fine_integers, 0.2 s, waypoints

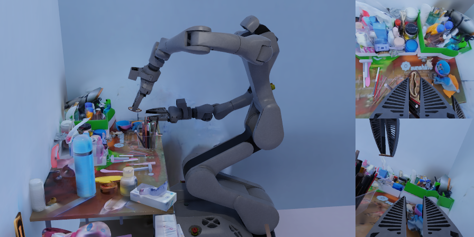R 487 -209 113, 99 11 3, 9 -92 37, 41. L 564 -58 211, 39 -25 -88, -7 -97 24, 25. Camera 556 1842 838, -10 -93 -34, -99 11 0
48711,-20883,11286,19948,5000,21048,4115,56371,-5802,21109,28251,-342,5939,2519

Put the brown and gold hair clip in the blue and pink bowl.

48692,-20938,11258,19995,5034,20983,4174,56190,-8059,20606,28239,-170,5884,2063
